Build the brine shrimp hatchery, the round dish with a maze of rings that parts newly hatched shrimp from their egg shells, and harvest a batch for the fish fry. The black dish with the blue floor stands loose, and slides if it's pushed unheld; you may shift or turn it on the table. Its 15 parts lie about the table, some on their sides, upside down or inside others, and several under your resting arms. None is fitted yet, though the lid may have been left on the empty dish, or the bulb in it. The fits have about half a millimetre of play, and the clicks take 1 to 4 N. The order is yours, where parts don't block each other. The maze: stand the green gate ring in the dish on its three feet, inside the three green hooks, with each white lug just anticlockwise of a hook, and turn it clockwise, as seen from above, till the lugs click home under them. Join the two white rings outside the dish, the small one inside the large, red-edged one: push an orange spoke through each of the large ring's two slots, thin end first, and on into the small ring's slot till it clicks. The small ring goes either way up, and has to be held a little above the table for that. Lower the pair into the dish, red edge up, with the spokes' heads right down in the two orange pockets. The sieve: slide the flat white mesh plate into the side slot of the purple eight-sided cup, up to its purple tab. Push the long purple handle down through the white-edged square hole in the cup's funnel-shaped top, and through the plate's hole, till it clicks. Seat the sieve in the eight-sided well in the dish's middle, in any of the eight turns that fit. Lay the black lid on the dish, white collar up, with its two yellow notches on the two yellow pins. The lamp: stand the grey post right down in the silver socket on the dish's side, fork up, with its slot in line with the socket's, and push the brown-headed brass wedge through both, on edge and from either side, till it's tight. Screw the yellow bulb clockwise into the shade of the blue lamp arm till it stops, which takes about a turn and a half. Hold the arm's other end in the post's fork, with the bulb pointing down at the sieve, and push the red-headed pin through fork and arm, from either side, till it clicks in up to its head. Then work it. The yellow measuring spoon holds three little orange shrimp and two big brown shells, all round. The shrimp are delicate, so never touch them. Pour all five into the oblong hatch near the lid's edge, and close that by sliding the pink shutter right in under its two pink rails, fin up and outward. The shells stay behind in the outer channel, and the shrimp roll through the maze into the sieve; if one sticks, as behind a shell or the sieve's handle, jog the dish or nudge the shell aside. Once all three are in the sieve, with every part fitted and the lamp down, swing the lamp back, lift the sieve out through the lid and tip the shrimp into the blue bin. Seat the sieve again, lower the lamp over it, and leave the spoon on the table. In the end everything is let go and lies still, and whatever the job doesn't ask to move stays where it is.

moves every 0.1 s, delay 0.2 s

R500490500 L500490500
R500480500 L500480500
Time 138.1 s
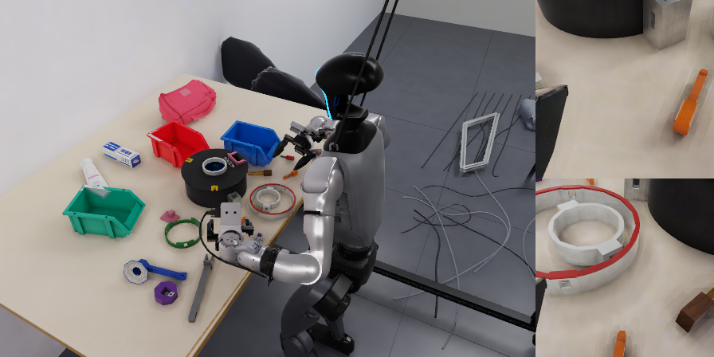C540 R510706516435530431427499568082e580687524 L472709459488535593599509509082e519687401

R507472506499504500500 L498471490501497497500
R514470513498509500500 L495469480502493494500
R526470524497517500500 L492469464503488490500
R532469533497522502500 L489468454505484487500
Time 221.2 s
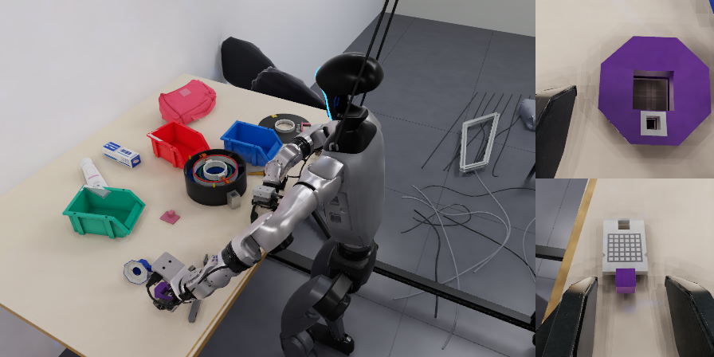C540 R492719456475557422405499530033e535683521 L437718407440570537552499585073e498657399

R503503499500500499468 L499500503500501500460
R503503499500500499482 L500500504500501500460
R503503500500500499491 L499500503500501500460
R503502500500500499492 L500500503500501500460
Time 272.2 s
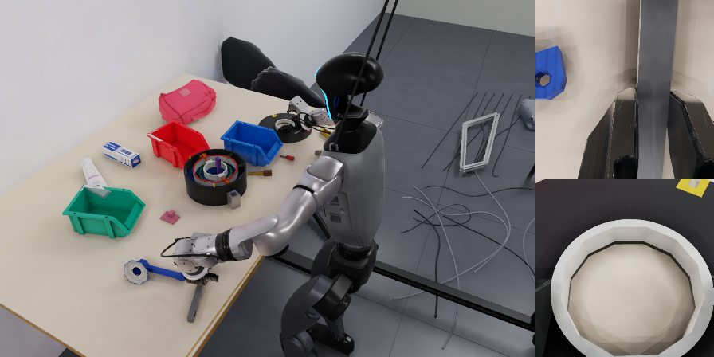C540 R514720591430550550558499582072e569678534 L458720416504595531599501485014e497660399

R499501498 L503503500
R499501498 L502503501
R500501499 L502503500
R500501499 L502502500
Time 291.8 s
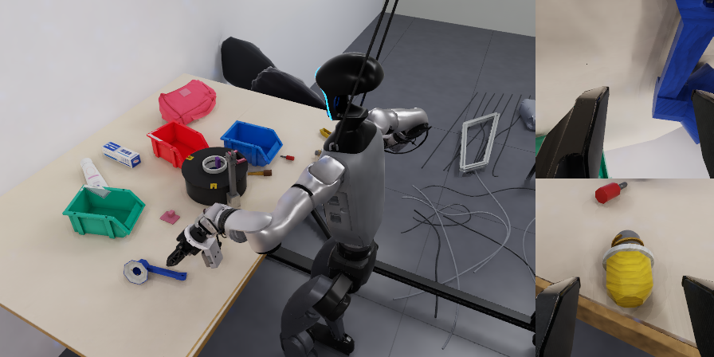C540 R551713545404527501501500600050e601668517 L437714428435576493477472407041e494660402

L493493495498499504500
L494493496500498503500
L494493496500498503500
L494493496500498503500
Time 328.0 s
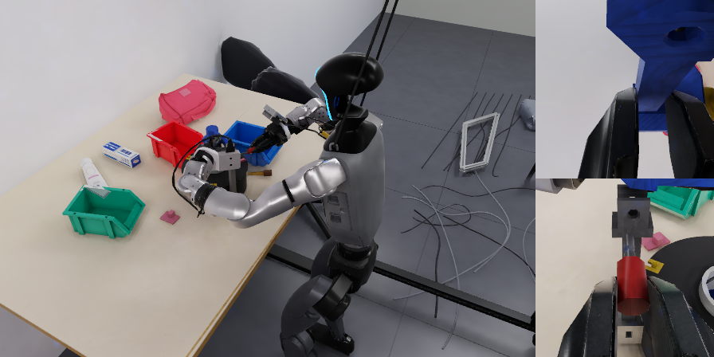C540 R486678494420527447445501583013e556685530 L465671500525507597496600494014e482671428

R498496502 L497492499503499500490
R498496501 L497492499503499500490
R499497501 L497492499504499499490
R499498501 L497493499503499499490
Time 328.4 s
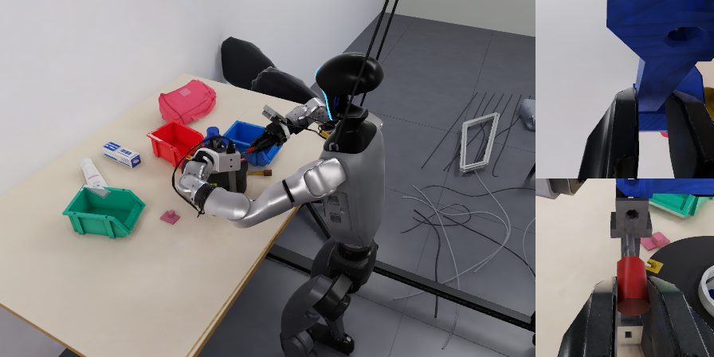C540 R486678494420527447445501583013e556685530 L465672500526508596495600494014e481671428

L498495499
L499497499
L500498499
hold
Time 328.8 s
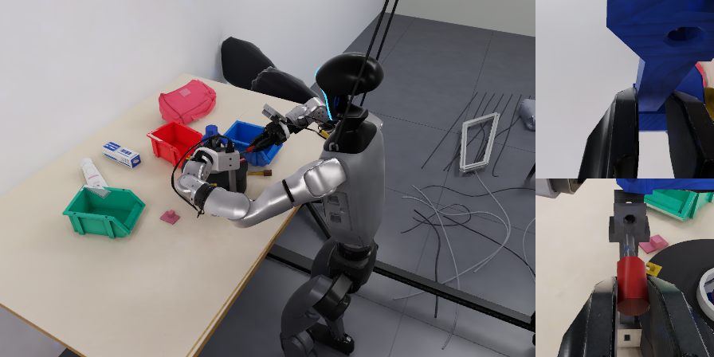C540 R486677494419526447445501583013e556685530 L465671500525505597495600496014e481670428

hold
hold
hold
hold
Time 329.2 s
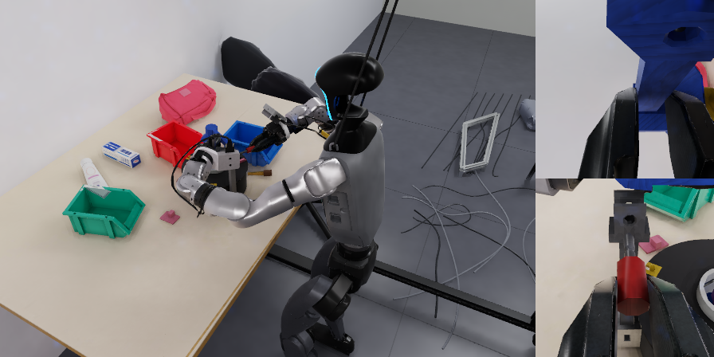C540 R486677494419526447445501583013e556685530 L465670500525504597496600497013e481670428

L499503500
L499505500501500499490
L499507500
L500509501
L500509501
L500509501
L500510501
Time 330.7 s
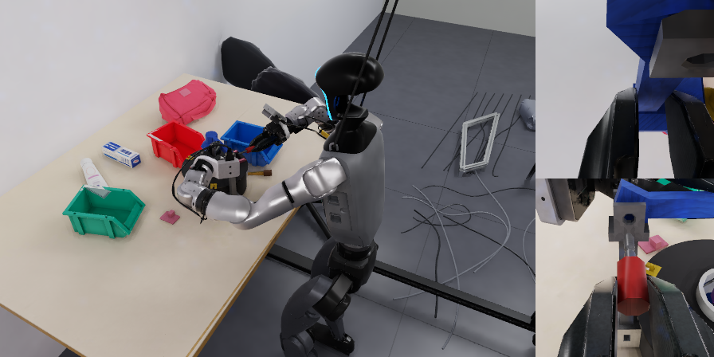C540 R486677494419526447445501584013e556685530 L464676499525503597496600498013e482673429

L501503501
L501502501
L501502501
L501502501
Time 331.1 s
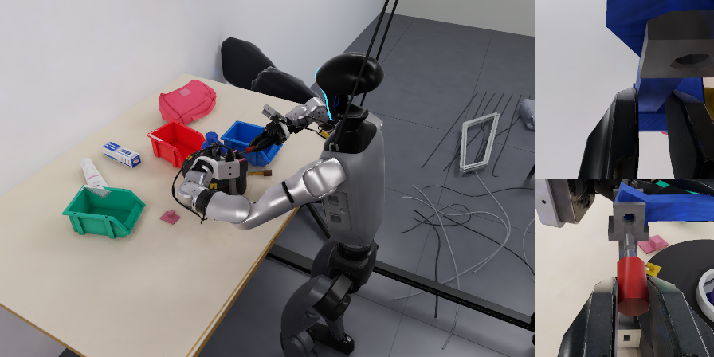C540 R486677494419526447445501584013e556685530 L464676499525503597497600498013e482673430

L500502501
hold
hold
hold
hold
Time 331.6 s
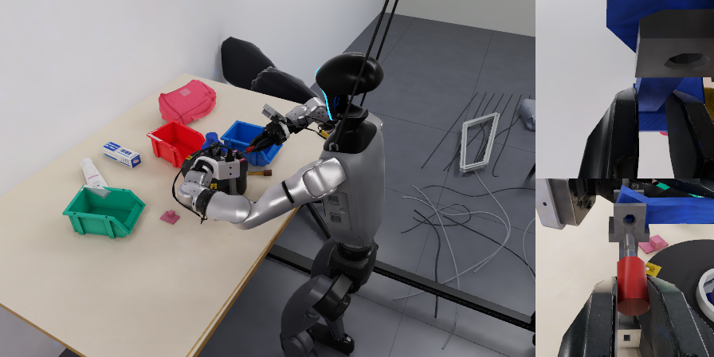C540 R486677494419526447445501584013e556685530 L464677499525503597497600498013e482673430

R498500499501500501490
R495499497
R494499496502499502490
R494499495
R495501496
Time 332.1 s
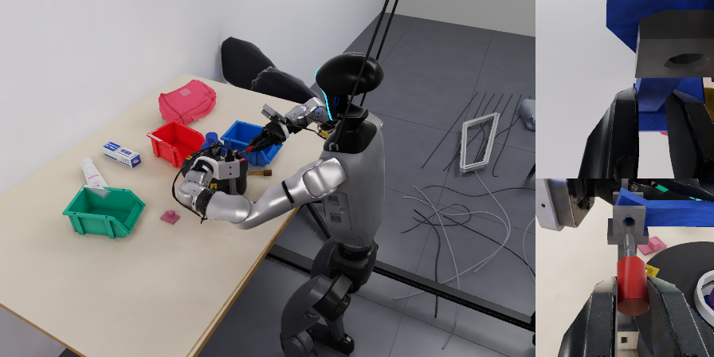C540 R485677494419526447445499584013e555685530 L464677499525503597496600498013e482673430

R495500496
R496500496
R496500496
R496500496
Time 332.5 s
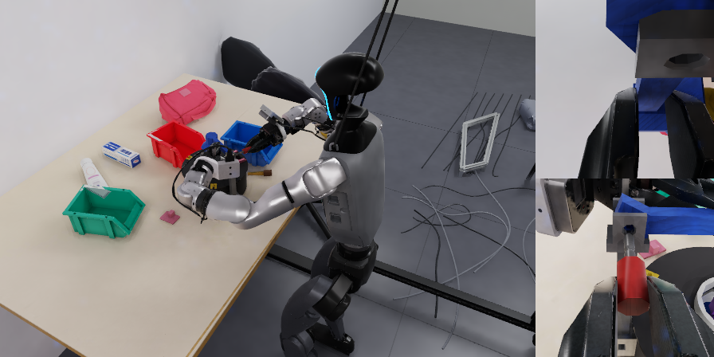C540 R483677493419526447444498583013e553685530 L464677499525503597496600498013e482673430

R496500497
R498500497
R499500498
R499500498
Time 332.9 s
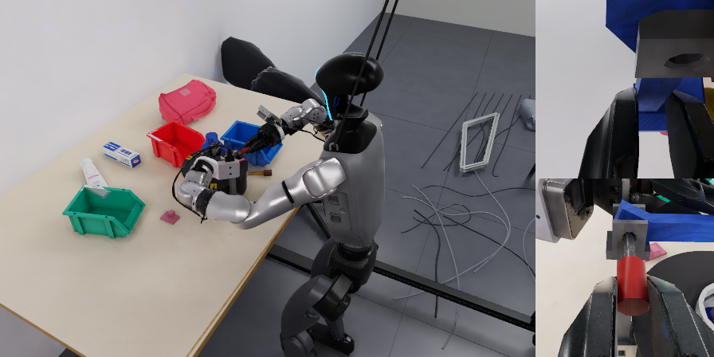C540 R482677492419525447444498583013e552685529 L464677499525503597496600498013e482673430

R500500498
R500500498
hold
hold
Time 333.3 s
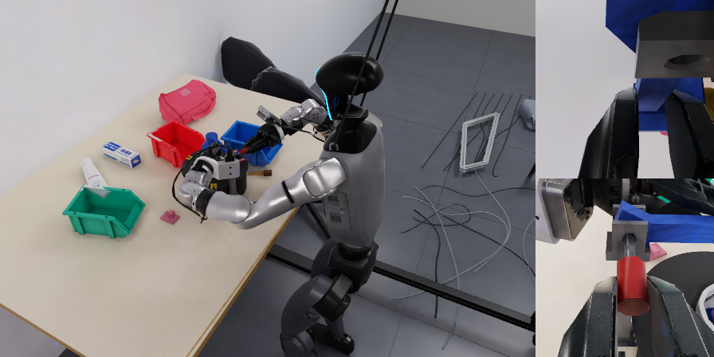C540 R482677492419525447444498583013e552685529 L464677499525503597496600498013e482673430

R497500497 L501500500
R495500495 L501500501
R492500495
R492501495
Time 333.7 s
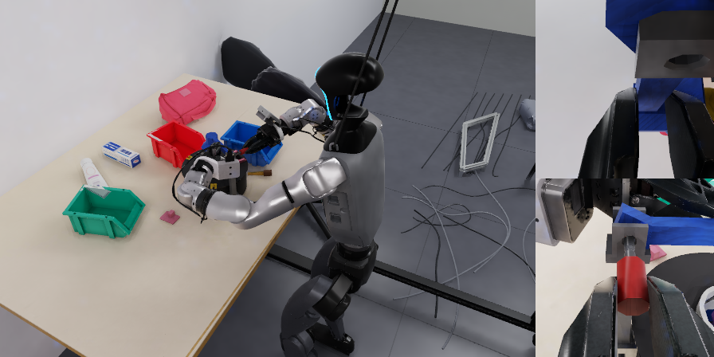C540 R481677491419525447445498583013e551685529 L464677500525503597496600498013e482673430

R495501497
R495501497500501500490
R494500497
R495500498
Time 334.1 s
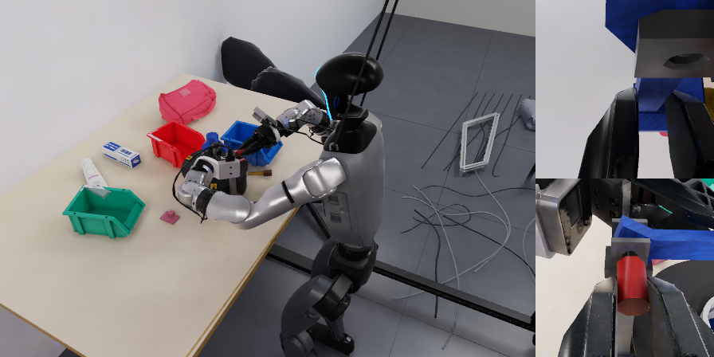C540 R479677490419525447445498583013e548685528 L465677500525503597496600498013e482673430

R495501498
R494501497
R495500496
R497501497 L502499500
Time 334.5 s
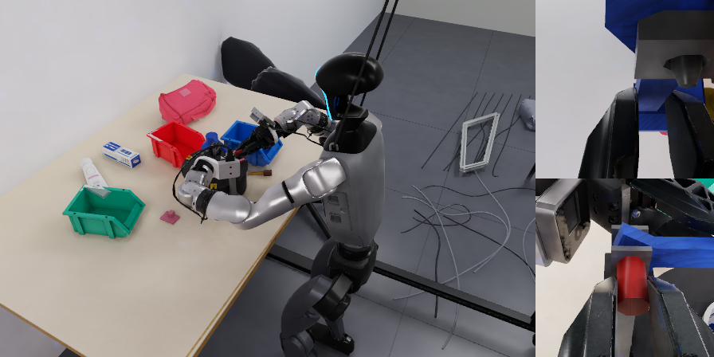C540 R477677489419526448445497584013e547685527 L464677500525503597496600498013e482673430

R499501498 L504499500
R499501498 L503499500
R499501498 L504499501
R499501498 L503499501
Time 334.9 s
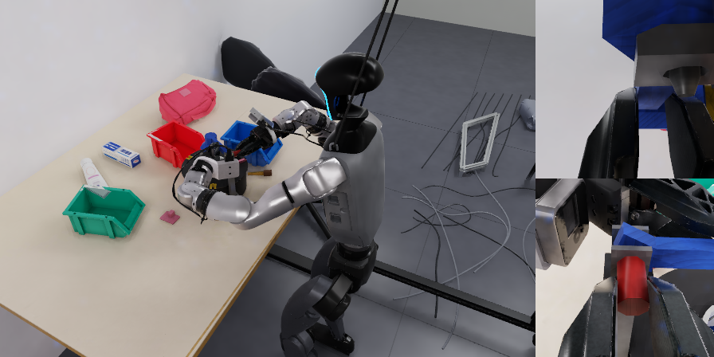C540 R476677489419526448445497584013e546685527 L463677500523503597497600497013e482673430

R499501498 L503499501
R499501498 L503499501
L503499501
L503499501
L503499501
L503499501
L503499501
L503499501
R501501500 L501499500
R501501502 L499499500501500501490
R501501502500500500514 L498499500501500500518
R501501503500501500512 L497499500500499500518
R501501504500501500509 L494499500500498500514
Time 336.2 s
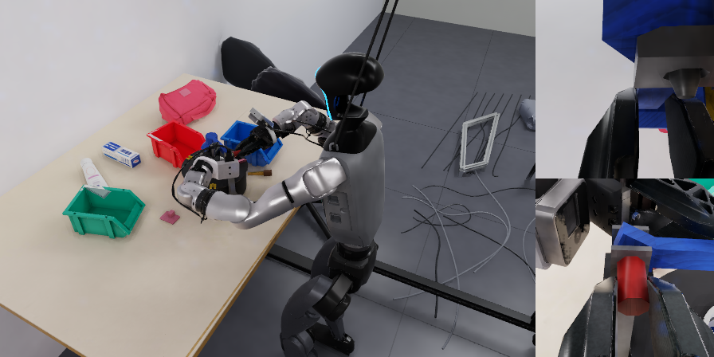C540 R476677489419526447445497583014e546685527 L464677500525503597497600497015e482673430

R501500503 L488499499500495501500
R509497506 L490499488500496501500
R516494508 L493499478
R523495512499501499518 L491499471499497501511
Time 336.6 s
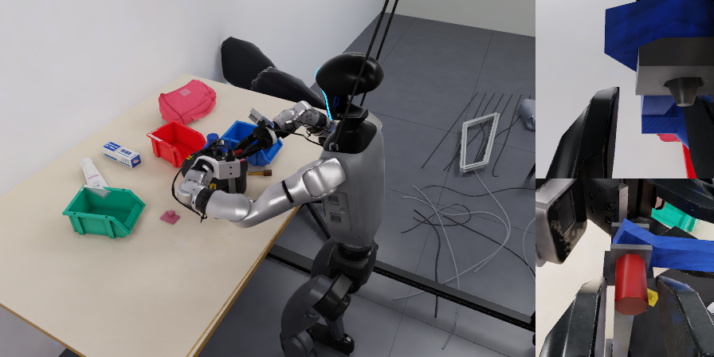C540 R476677489419526448445497584024e546685527 L465677500527503596497600498030e482673431

R524497514498501499518 L488497471500497502511
R522516523499509499510 L485505472492494510506
R520533529499515499500 L484516471483491518500
R520542535500520500500 L489519474480492522500
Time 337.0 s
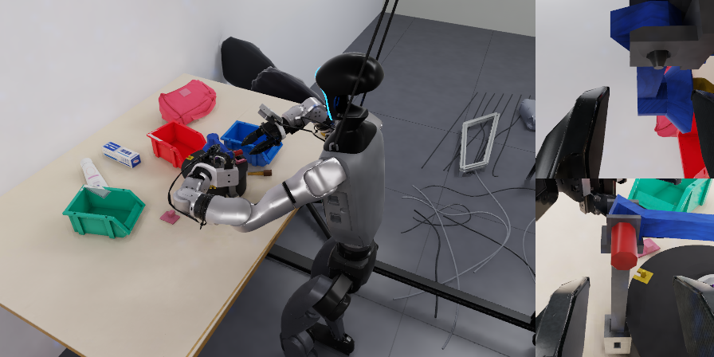C540 R484678495418527450448499585041e554686529 L464677491528506596494600496041e483671425

R520541537502522500500 L492518478480494523500e509485472
R523540537503523500500 L496516481482496523500e509484474
R525540537504524500500 L499516482482497522500
R527539535504523500500 L504515486483499521500
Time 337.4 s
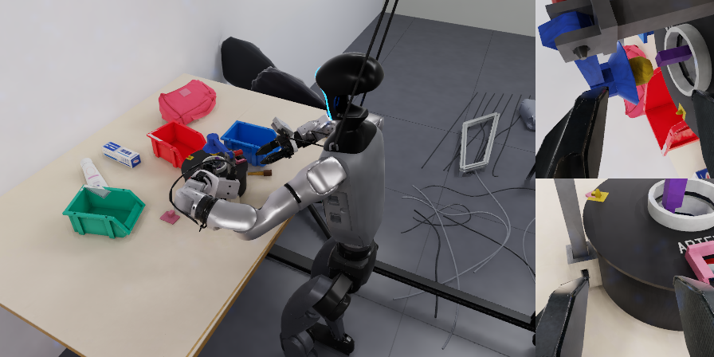C540 R492695506410531471471503596041e574691522 L463684481520534592471592473041e485668416

R527539533504522499500 L504512487484500522500
R521529524503516499500 L505508491485501523500
R514521516502511499500 L505506494486501523500
R507510507501505499500 L506504499487502525500
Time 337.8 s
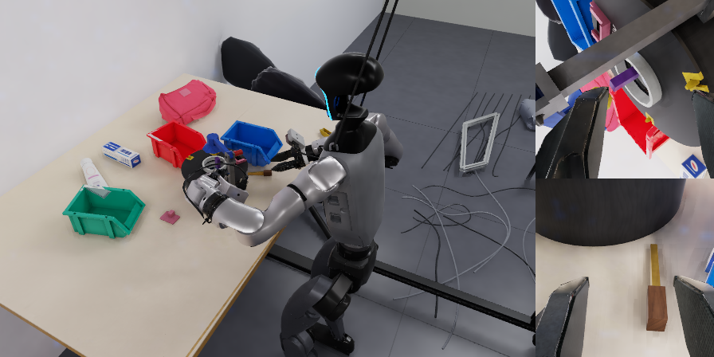C540 R501708517406534496496501600041e587691513 L467690477514554583452577458041e488664410

R505505501 L506504503487502526500
R503502498 L506503508488502528500
R503502497 L505502511490501529500
R503502497 L500502513491499531500
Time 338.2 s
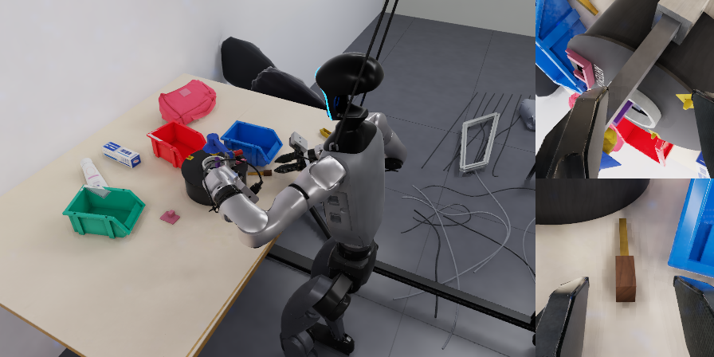C540 R503713522406534506506499600041e589691510 L473693476503570571431553451041e490661407

R503502497 L495502515492498532500
R502501498 L489501513494496528500
L485500509496494522500
L485500503498493513500
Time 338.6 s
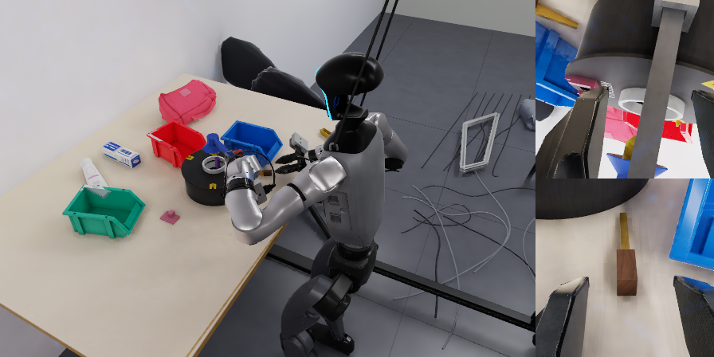C540 R504714522407535506506499600041e590691509 L477694482479575563414515452041e487664411

L488499501500494506500
L490498499501495503500
L491497500502496502500
L491497500502496501500
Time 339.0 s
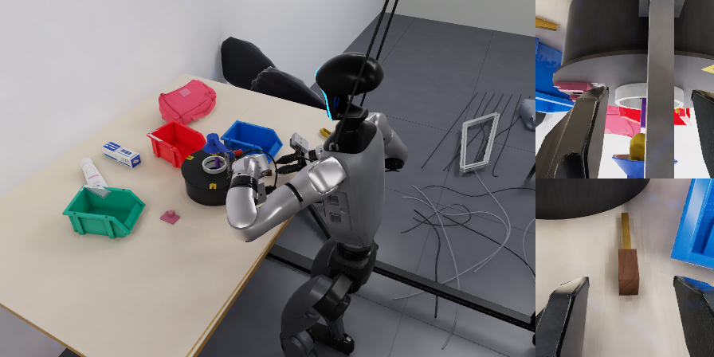C540 R504714521407535506506500600041e590691509 L476695484467574559413501451041e485666415

L491497500502496501500
L492498499502496501500
L495498499501497501500
L497499499
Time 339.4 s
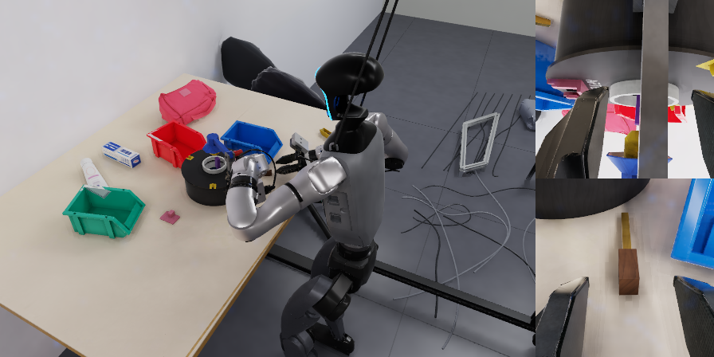C540 R504714521407535506506500600041e590691509 L474695484465573559414501449041e485666415

hold
hold
hold
R495504500500499500485 L499506502500500500495
R491507500500499501485 L499511504499501501494
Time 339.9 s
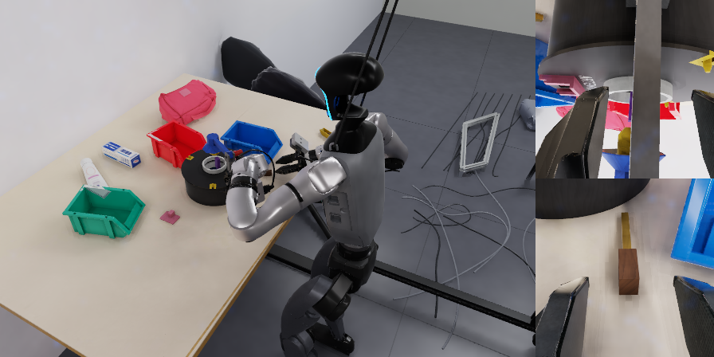C540 R504714521407535506506500600041e590691509 L474694484464572559415501447041e485666415

R491508501500500500491 L499512504
R493509501 L500511504
R494509501 L499511504
R494509501 L500511504
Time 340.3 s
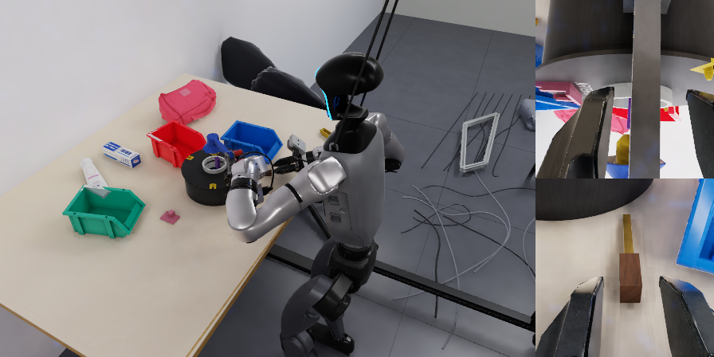C540 R502715521406535505505499600027e588692510 L473697485463572559415500447036e485668416

R494507500 L500511503
R493507500 L500510503
R494506500 L500508503
R495505501 L500507503
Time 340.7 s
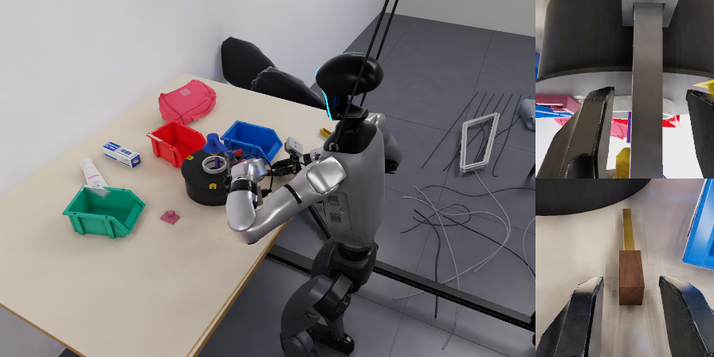C540 R500718521407535505505499600027e586694510 L472700486463572558415499447036e485670417

R496504501 L501506502
R497502500499500501473 L501504502500501499464
R498501500499500501473 L502503501500501499464
R498500500499500501487 L502502501500501500479
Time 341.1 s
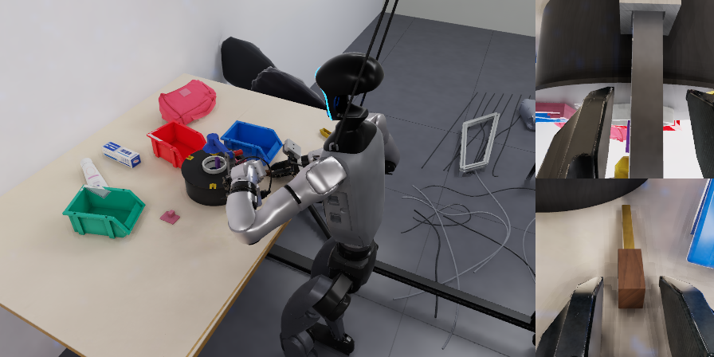C540 R499719522407535505505499600027e585694510 L471701486463572558415499447036e485671418

R498500500499500500489 L502502500500501500487
R498500500499500500489 L502502500499501500487
R499500500499500500489 L502502500499500500487
L501502500
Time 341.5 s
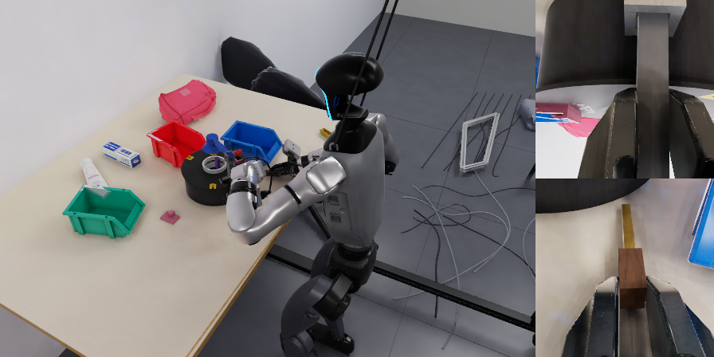C540 R499719522406535505505499600012e584695510 L472702487464572559415500448014e485671418

L501501500
L501501500
L502502500
L501502500
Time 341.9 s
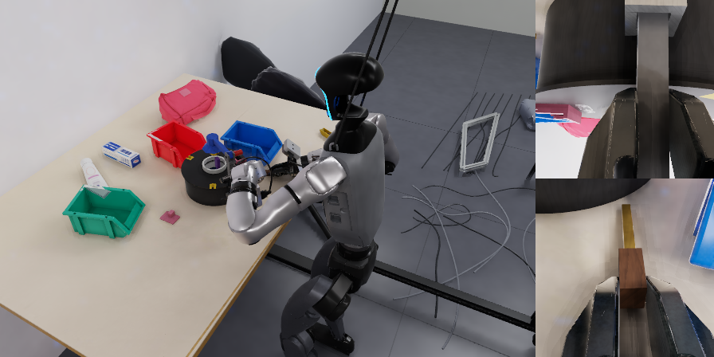C540 R498719522406535505505500600012e584695510 L472702487463572559415499448014e485672418

hold
L502501500
L502501500
L502501500
hold
R500490500
R500480501
R505477497501497500490
R510482493501494500490
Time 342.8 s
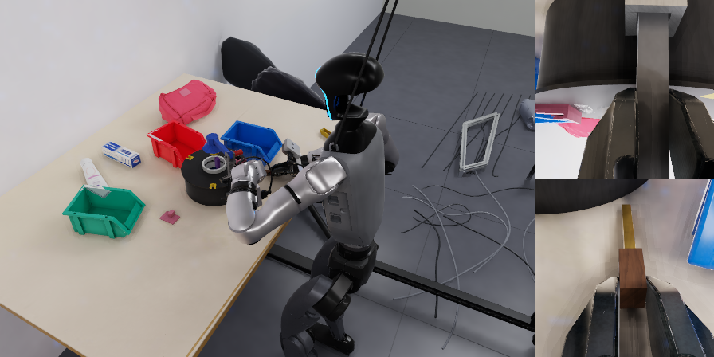C540 R499719522407535505505500600012e584695510 L472702487463572559415499448014e485672418

R513492484500487501490
R513499477499481502490
R507500473499477504490
R503503473500477504490
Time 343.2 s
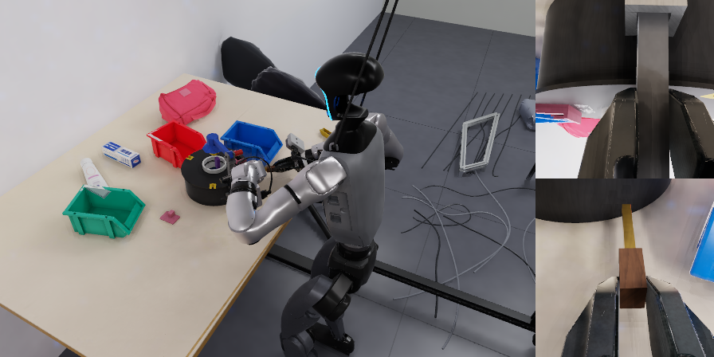C540 R502714518407535495495501600012e587691512 L472702487463572559415499448014e485672418

R496503472500477506490
R492502473499478507490
R488503474499480507490
R488503476499482506490
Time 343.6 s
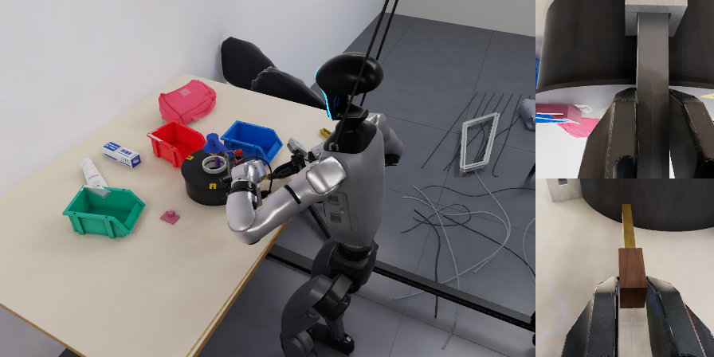C540 R501713509409529469468501595012e586691514 L472702487463572559415499447014e485672418

R490503481499487505490
R492506486500492503490
R492507490500496501490
R492507492501497501490
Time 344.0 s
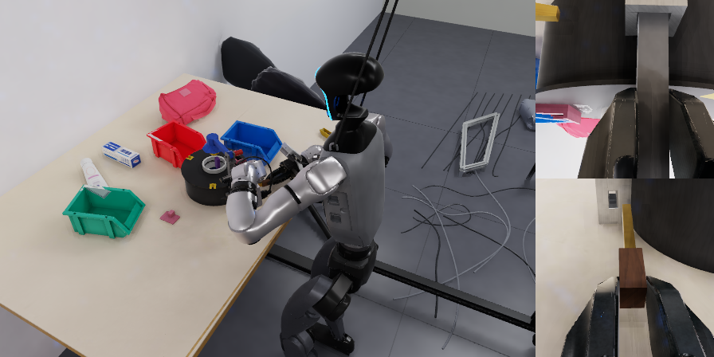C540 R497714502415521452451500587012e580694516 L472702487463572559415499447014e485672418

R494506493
R495505494500498501490
R496503496
R495502496
